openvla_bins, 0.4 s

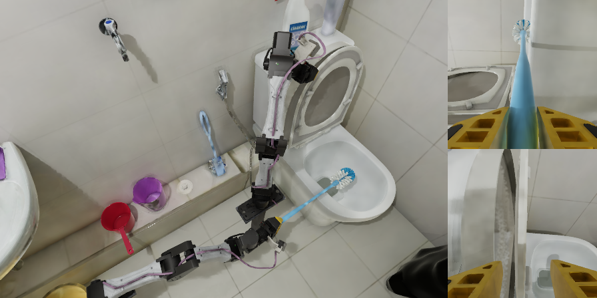R 304 -281 964, 78 -11 62, 55 60 -58, 37. L 237 308 1146, 82 -46 33, 5 63 77, 20. Camera 1368, -5 -55 -84

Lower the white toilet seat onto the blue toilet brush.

129 128 128 128 129 128 97 128 128 128 128 128 128 0
